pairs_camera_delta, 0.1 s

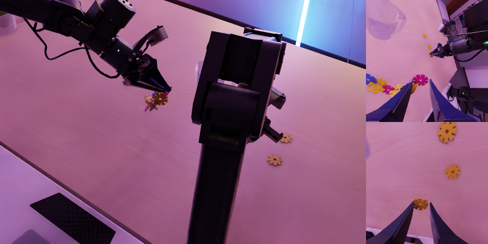R 116 32 933, -9 64 77, 70 59 -41, 31. L -43 -69 927, 76 58 28, 36 -1 -93, 31. Camera 707, 0 -75 -66

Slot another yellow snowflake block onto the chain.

R: position x=-24 y=-36 z=-7 rotation rx=+10.1 ry=-2.8 rz=+4.7 grip=-31 | L: position x=+0 y=+0 z=+0 grip=-31
